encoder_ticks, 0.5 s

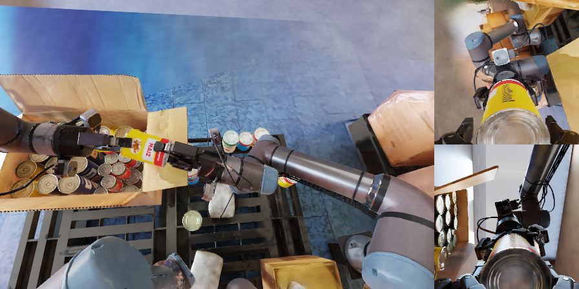R joints 135 -53 83 -218 -67 94, 413 301 611, 37 92 13, -5 -12 99, 73. L joints -56 -102 -80 -172 45 102, 432 348 621, -18 -98 -8, 29 2 -96, 87. Camera 208 215 1102, 38 -13 -92, -17 -98 7
3586,1442,2990,-435,1291,3120,73,1408,892,1143,91,2555,3209,87

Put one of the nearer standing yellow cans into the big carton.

3586,1442,2990,-435,1291,3120,33,1407,893,1140,93,2553,3208,48
